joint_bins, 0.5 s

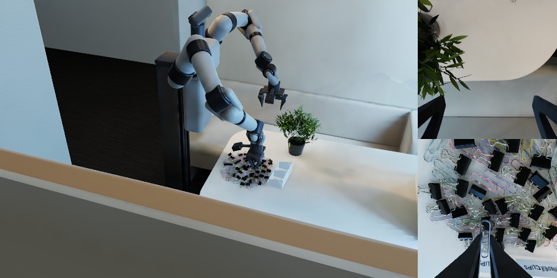R joints -60 39 -99 -97 -51 -16 -48, 341 -110 65, -1 -3 -100, 4 100 -3, 9. L joints -53 74 -75 -141 -8 59 -58, 341 192 224, -2 2 -100, -100 -3 2, 89. Torso joints 680. Base. Camera 642 -1595 1248, -27 78 -56, 94 33 0

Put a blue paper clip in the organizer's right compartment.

130 112 152 171 133 101 132 17 128 128 128 128 128 128 128 253 128 128 128 128
